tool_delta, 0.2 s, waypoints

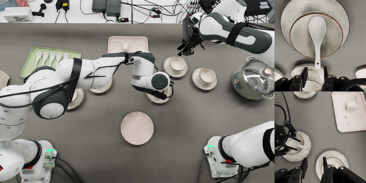R 261 744 558, -38 92 2, 5 0 100, 36. L 189 913 466, 22 86 46, -91 1 42, 36. Camera 1039, 3 92 39, 100 -3 0

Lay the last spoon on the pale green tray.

R500500500500500500501 L492501511500500500499
